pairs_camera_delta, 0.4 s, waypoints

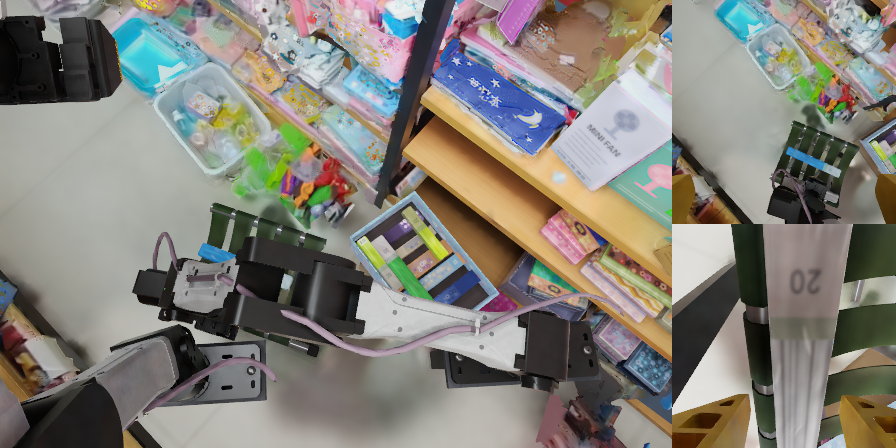R -187 166 907, 10 32 94, 30 -91 28, 44. L -266 -144 437, -4 -25 97, 100 -6 3, 93. Camera 704, 0 -28 -96

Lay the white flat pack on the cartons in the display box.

R: position x=+2 y=+1 z=+13 rotation rx=+0.1 ry=-0.3 rz=+0.8 | L: position x=+0 y=+0 z=+0 rotation rx=+0.1 ry=+0.0 rz=+0.0 grip=+1
